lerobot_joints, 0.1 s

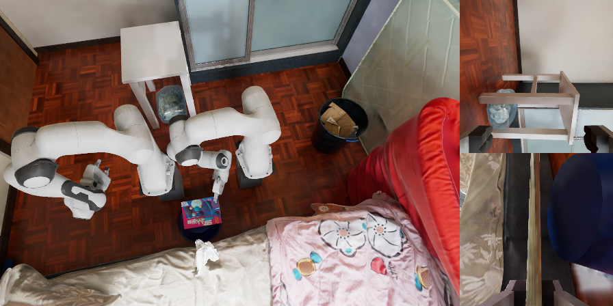R joints 96 88 -6 -123 117 83 -69, -161 -16 -229, -91 36 -21, 20 -8 -98, 10. L joints 105 61 2 -122 -57 93 138, 85 547 -70, 95 -31 -5, 5 -2 100, 77. Camera -542 -30 1188, 42 -7 -90, -18 -98 0
{"right_j1.pos": 95.9, "right_j2.pos": 87.7, "right_j3.pos": -5.9, "right_j4.pos": -123.0, "right_j5.pos": 117.0, "right_j6.pos": 83.0, "right_j7.pos": -69.1, "right_grip.pos": 13, "left_j1.pos": 104.8, "left_j2.pos": 60.7, "left_j3.pos": 1.5, "left_j4.pos": -122.2, "left_j5.pos": -56.8, "left_j6.pos": 93.4, "left_j7.pos": 138.2, "left_grip.pos": 99}

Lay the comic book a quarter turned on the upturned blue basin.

{"right_j1.pos": 94.7, "right_j2.pos": 91.7, "right_j3.pos": -5.6, "right_j4.pos": -117.7, "right_j5.pos": 116.6, "right_j6.pos": 81.6, "right_j7.pos": -68.5, "right_grip.pos": 0, "left_j1.pos": 104.8, "left_j2.pos": 60.7, "left_j3.pos": 1.5, "left_j4.pos": -122.2, "left_j5.pos": -56.8, "left_j6.pos": 93.4, "left_j7.pos": 138.2, "left_grip.pos": 100}
